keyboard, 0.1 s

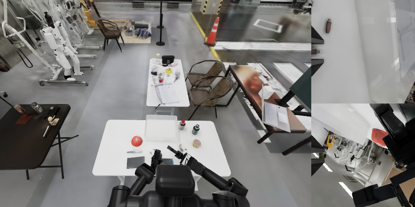R 136 1106 502, -78 1 62, -28 -90 -34, 10. L 50 1245 501, 22 57 79, 96 0 -27, 25. Camera 1263, 1 74 68, 100 -2 0

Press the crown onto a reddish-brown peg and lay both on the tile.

R> x10 L> w1 x1
